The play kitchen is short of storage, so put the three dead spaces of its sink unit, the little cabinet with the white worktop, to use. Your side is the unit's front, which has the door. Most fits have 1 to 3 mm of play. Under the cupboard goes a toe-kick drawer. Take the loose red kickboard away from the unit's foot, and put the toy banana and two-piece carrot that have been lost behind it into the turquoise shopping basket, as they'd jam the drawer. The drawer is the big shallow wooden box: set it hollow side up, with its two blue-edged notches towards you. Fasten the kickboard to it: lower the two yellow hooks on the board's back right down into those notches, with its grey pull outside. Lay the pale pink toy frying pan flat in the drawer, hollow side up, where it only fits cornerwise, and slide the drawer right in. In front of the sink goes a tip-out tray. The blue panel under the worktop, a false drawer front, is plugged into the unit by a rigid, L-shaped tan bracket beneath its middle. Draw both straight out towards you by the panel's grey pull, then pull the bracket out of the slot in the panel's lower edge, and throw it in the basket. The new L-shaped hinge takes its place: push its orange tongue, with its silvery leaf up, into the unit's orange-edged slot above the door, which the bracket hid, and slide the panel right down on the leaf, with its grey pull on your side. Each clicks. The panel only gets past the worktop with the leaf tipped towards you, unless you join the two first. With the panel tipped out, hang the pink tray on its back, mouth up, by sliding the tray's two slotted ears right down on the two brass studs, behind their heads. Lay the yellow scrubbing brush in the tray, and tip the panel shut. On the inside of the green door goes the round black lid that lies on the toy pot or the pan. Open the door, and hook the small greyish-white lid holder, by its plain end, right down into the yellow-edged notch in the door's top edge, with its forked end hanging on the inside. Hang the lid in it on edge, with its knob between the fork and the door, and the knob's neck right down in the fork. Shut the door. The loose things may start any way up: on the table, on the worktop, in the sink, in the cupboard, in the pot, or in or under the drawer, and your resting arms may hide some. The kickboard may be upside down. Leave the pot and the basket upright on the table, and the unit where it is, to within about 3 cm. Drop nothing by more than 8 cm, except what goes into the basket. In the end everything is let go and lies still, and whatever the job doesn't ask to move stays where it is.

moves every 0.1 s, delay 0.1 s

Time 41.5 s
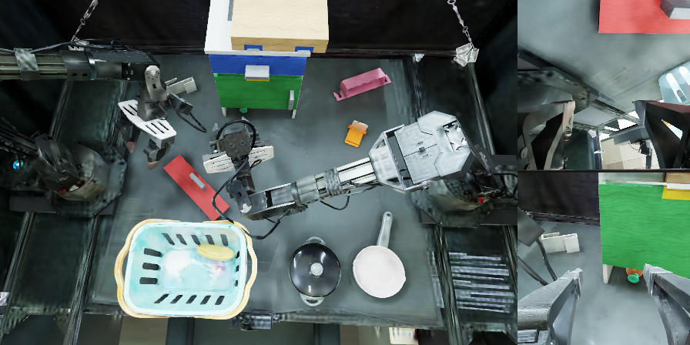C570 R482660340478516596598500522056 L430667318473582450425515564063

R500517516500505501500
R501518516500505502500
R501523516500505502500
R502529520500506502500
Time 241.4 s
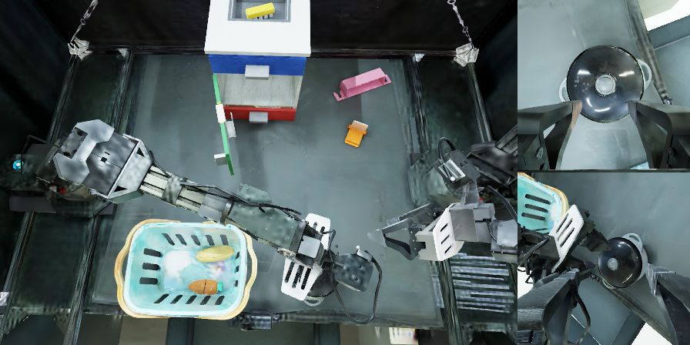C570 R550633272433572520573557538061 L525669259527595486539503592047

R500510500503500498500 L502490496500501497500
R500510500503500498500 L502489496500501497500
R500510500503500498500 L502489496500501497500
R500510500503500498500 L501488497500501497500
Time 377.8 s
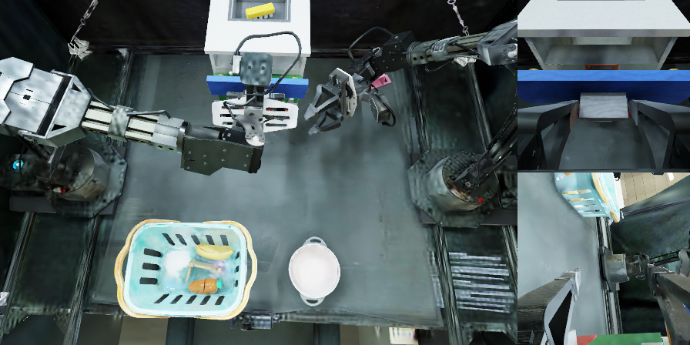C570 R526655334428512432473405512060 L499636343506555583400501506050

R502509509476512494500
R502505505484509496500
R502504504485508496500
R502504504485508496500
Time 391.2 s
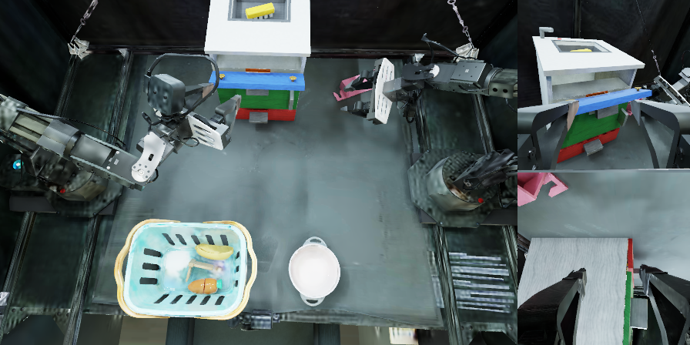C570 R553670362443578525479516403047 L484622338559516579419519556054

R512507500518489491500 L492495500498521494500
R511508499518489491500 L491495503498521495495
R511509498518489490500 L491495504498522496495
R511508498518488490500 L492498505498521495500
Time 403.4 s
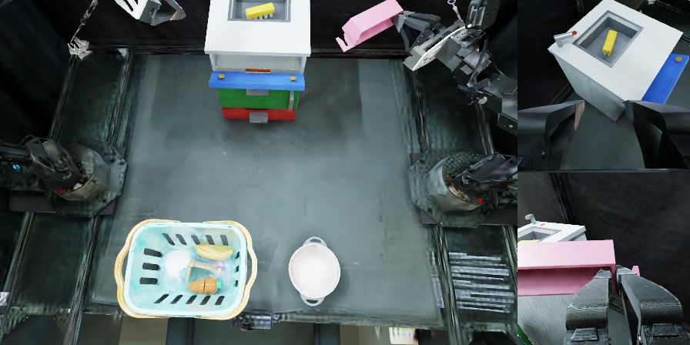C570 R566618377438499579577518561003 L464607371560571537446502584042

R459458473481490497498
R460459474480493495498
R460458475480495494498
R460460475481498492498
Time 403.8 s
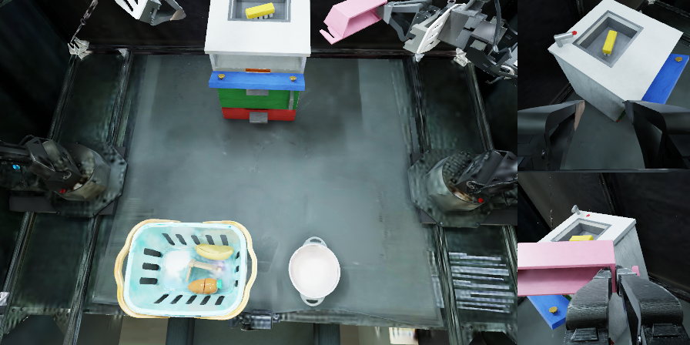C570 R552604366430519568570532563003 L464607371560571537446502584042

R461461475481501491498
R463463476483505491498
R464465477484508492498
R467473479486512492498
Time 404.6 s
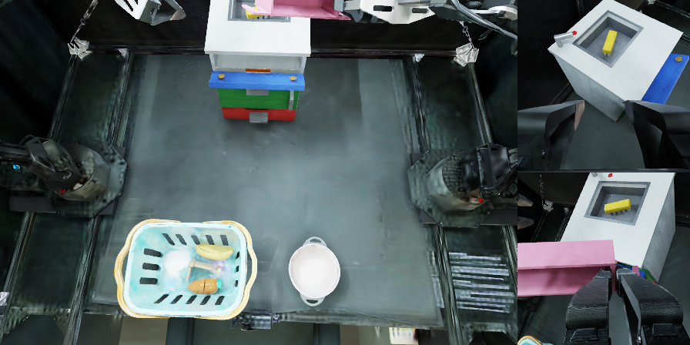C570 R527588348450559564587538532003 L464607371560571537446502584042

R481524489496516486499
R484530492497515485498
R487533493498514485499
R491524496499511490498
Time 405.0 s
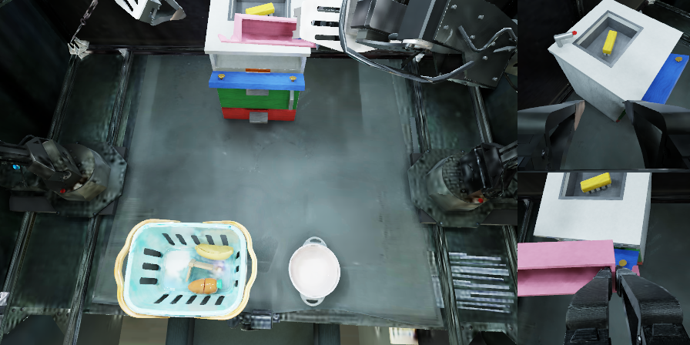C570 R521598343474571566596523513003 L464607371560571537446502584042

R491524497500510490499
R490527497499510489499
R491523498499509491499
R492521503500507494499
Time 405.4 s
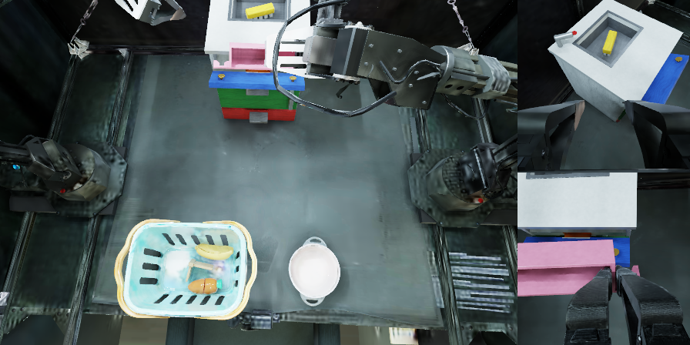C570 R517610341493575566600508502003 L464607371560571537446502584042

R492520508500505497498
R493516509501504498499
R495513513501503500499
R496511515501503500499
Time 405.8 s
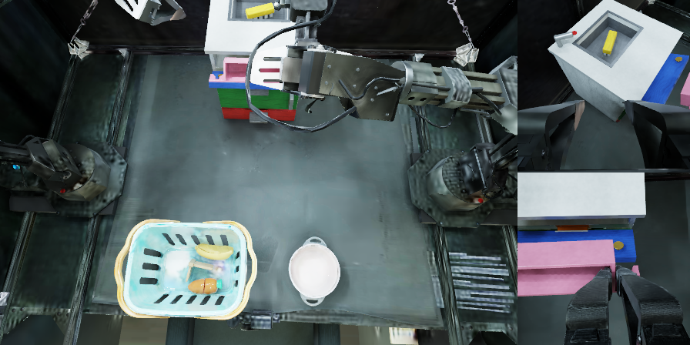C570 R514617341499576565600503498003 L464607371560571537446502584042

R498509516501503500499
R499508515501503500499
R500504512
R501503509
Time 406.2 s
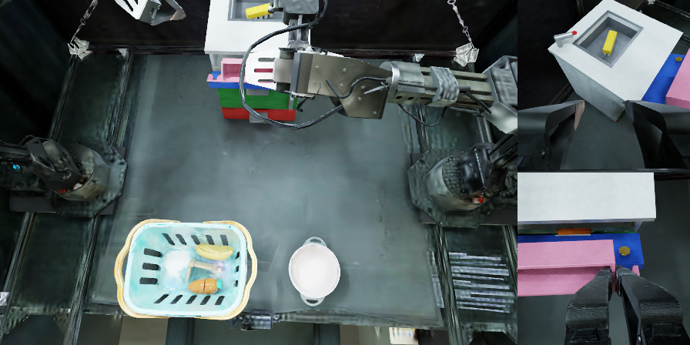C570 R512621344500576565600503497003 L464607371560571537446502584042

R502503508502502500499
R503505507502502498499
R503505507502502498499
R503505507501502498499
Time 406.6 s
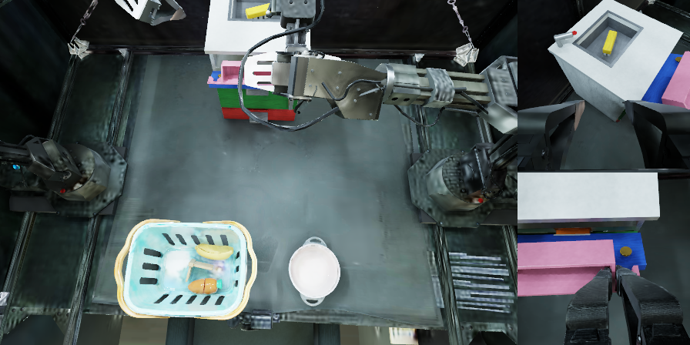C570 R512623345501576565600501497003 L464607371560571537446502584042

R504503506
R503500507
R503499507
R502498507
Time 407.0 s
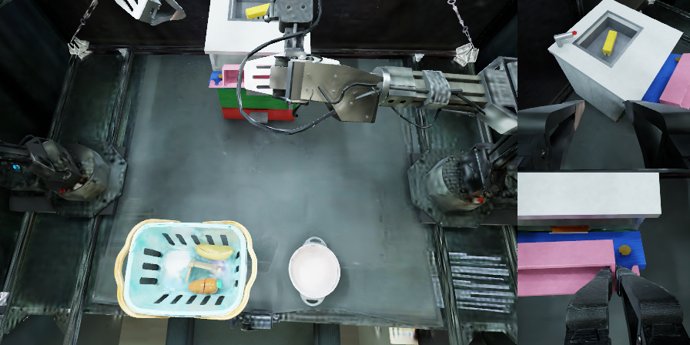C570 R513625345502576565600499497003 L464607371560571537446502584042

R502498507
R502498507
R503497507
R503497507
R502497506
R502497505
R502497505
R502497505
R502497505
R502497505
R502498504
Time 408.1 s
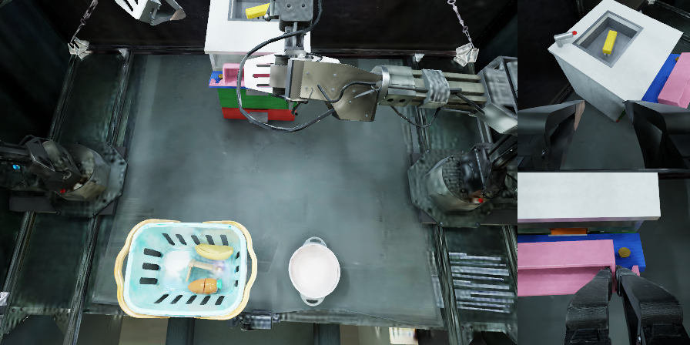C570 R513625346503576565600499497003 L464607371560571537446502584042

R501498503
hold
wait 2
R501502501
R501506502501501500499
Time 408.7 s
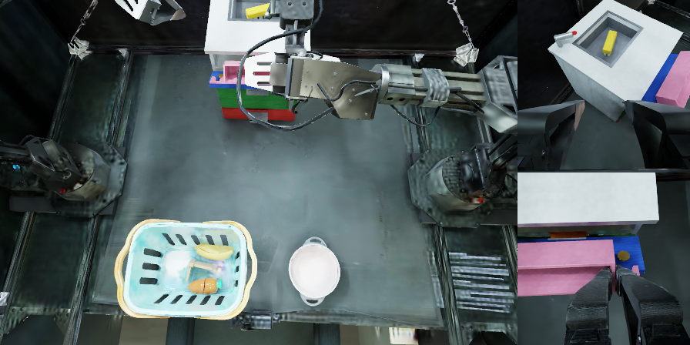C570 R513625346503575566600500496003 L464607371560571537446502584042

R501506502
R501507502
R501508501
R501506501
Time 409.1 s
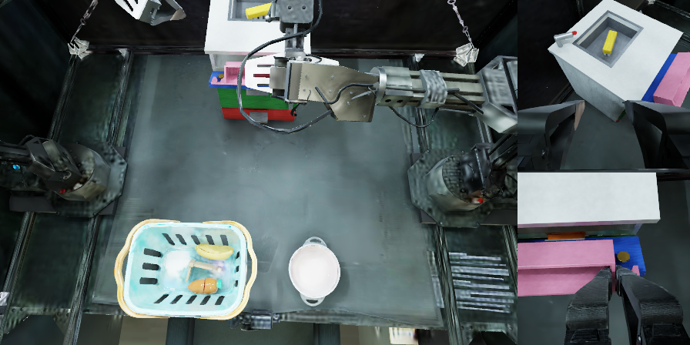C570 R513627347504575566600499495003 L464607371560571537446502584042

R500505500
R500505500
R501504500
R501502500
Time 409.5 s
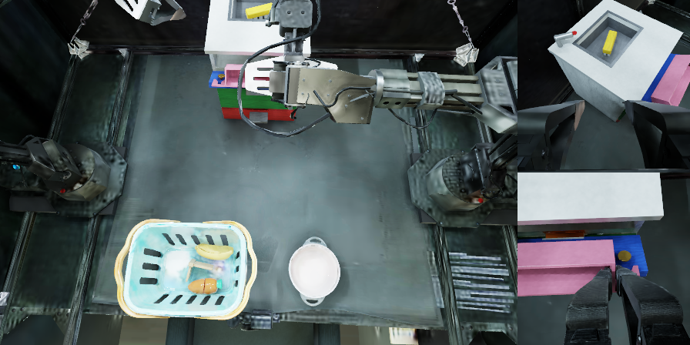C570 R513629347504575566600499495003 L464607371560571537446502584042

hold
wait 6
R501500501
R501502502
R500502504
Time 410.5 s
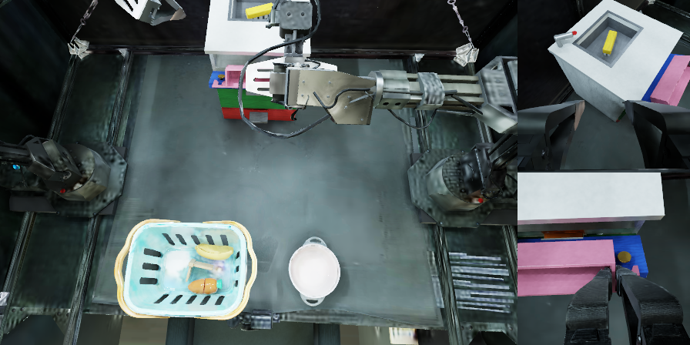C570 R513629347504574567600499495003 L464607371560571537446502584042

R500503505
R500504505
R500504505
R500503505
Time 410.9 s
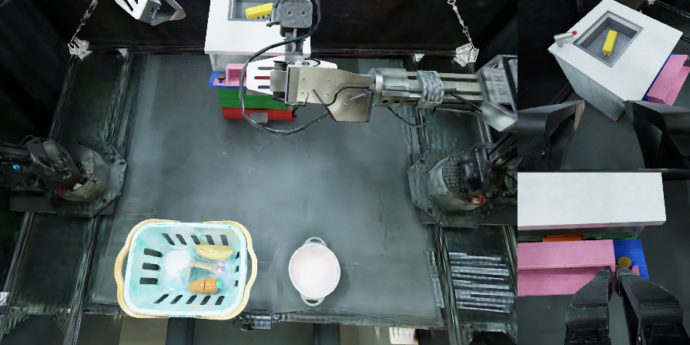C570 R514630349504574567600499495003 L464607371560571537446502584042

R500503505
R500503505
R500503505
R500502506
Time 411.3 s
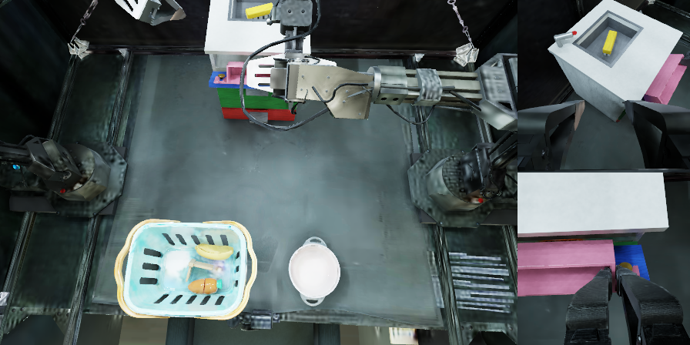C570 R514632351504574567600500494003 L464607371560571537446502584042

R500503505
R500502506
R500502506
R500503506
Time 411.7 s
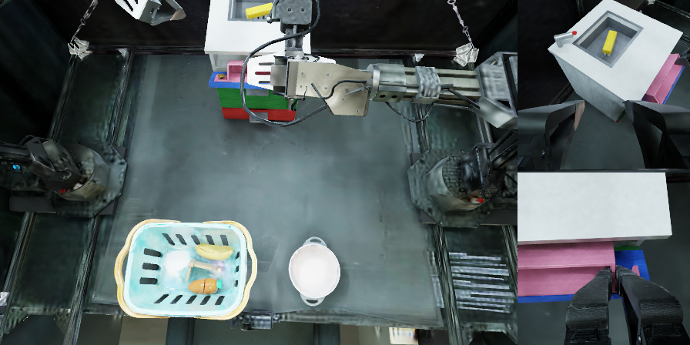C570 R514632353504575567600500495003 L464607371560571537446502584042

R500503506
R500502504
R500501503
R500501503
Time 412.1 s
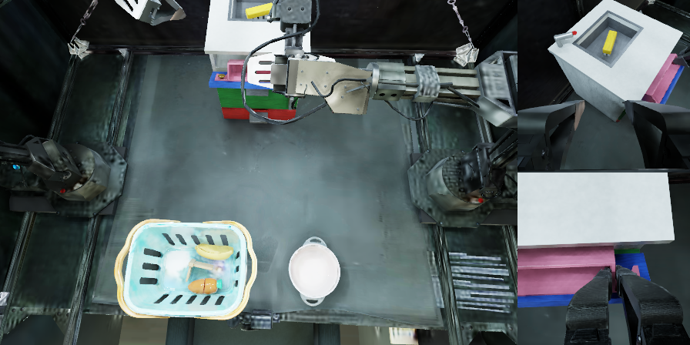C570 R514633354503575567600500495003 L464607371560571537446502584042

R500501503
R500501503
R500501503
R500501503
R500501502
R500500502
R500500502
R500500501 L511503507499503503500
R500499500 L522506514498506505500
R500499500500501500514 L531509519498508507500
R500499500500501500511 L533509522497508507500
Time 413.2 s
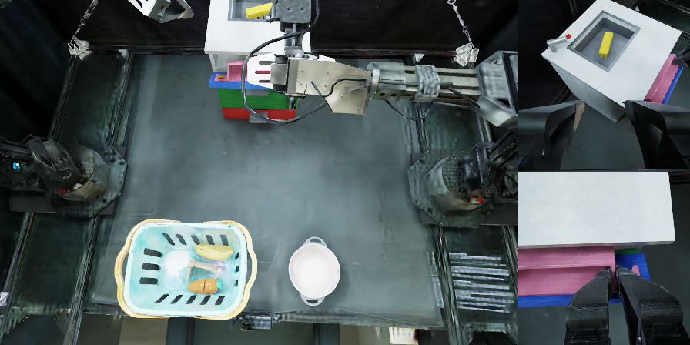C570 R514633354503575567600499495004 L469608373559574533450501587042

R500499500500501500507 L525506518498506505500
R498491491 L525506518497506505500
R498483483 L528506520497507506500
R497482480 L526506519498507506500
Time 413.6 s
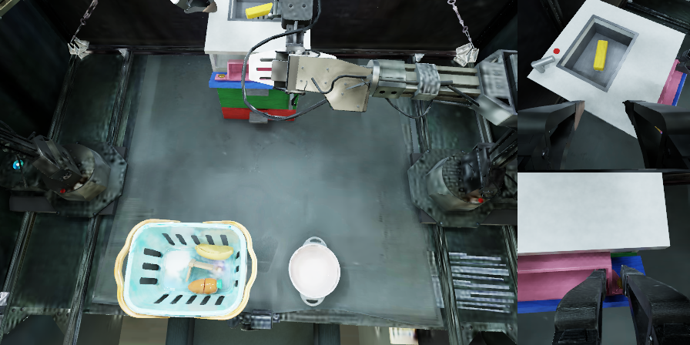C570 R515632355505575566600499493013 L479610378556579526458500591042

R499474479501498505506 L525505518498507506500
R503465481501497510506 L526504518498507505500
R504465484501497511500 L520503515498505504500
R507464488501497513510 L517502514498505504500
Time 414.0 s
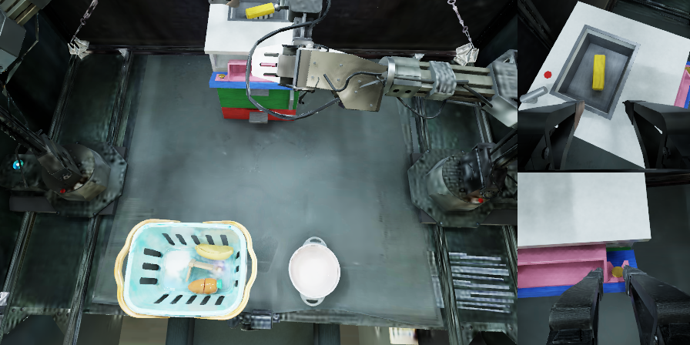C570 R516624351501574567600504494018 L489613384552584518467500594042

R509464489501496515510 L516501513499505504500
R509466490501496514506 L513501512499504503500
R510465490501496515510 L507499507
R510465489501496515509 L502498504
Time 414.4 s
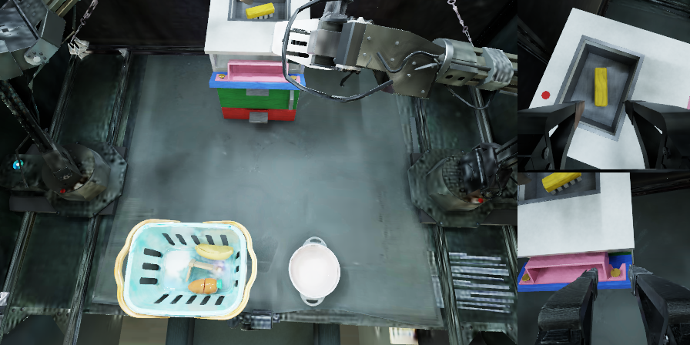C570 R520612350488572568598521496029 L496615387548586514472500596042

R508468489501497514505 L499498503
R507471490501497513509 L498498502
R506474490501496511509 L498498502500500500500
R505477490501496510505 L498499503
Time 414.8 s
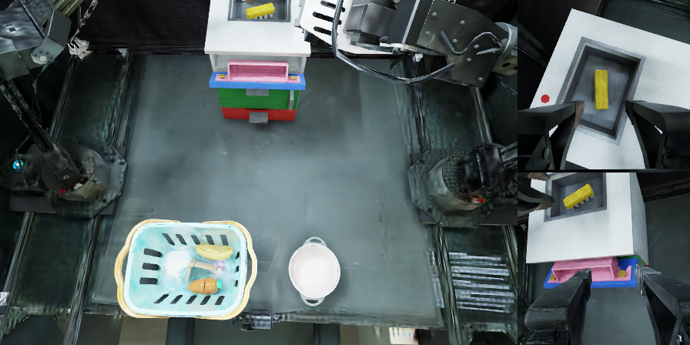C570 R524600350475568569593537498041 L496616388548587513472501596042

R503482490501497508500 L498498503
R501487491501497506506 L498497502
R500490491500497505506 L498497502
R500491492500497504500 L498498502
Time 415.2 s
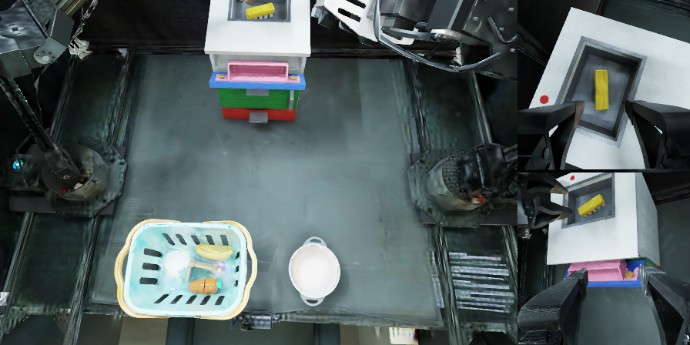C570 R527593349467564569589546499048 L497617388548587513472501596042

R499493491500497504500 L498498502
R498495491500497503500 L497499502
R498494491500498503500 L497500502499500500500
R498495492500498503500 L498500502
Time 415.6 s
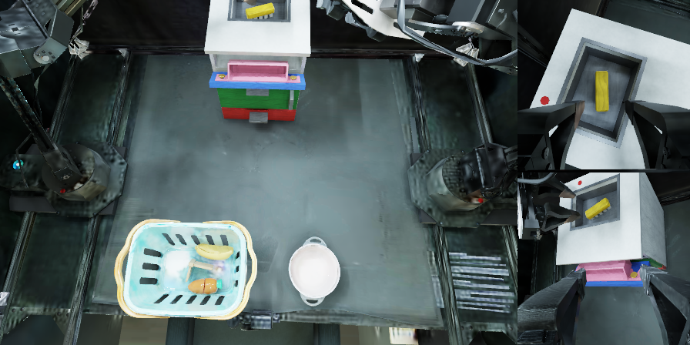C570 R528590349463562569586551500049 L497616388548587513472501596042

R497496492500497502500 L497500502
R496499492 L497497502
R494502492 L497496501
R494503492 L497496502
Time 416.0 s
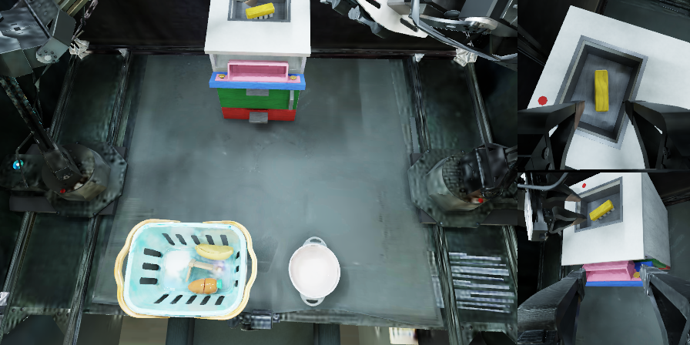C570 R529588349461561569585553501049 L497618388548587512472502596042

R494503492 L497496502
R494503492 L497496502
R494503492 L497496502
R494503492 L497496502
R495502493 L497496501
R495503495 L498496501
